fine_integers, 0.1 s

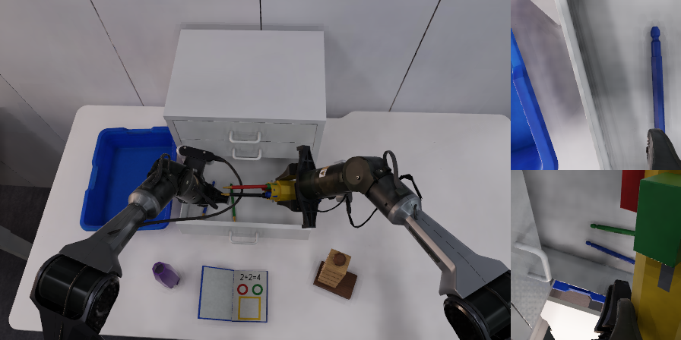R 341 -21 262, 21 61 -76, -95 -5 -30, 44. L 367 175 170, 24 -6 -97, -25 -97 0, 21. Camera 1 7 1014, 46 4 -89, 2 -100 -4
34090,-2070,26191,-18726,16111,3384,4390,36741,17530,17046,30631,-3905,3842,2103

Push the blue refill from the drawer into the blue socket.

34090,-2070,26191,-18726,16111,3384,0,37505,17252,15114,30735,-3330,3857,2190
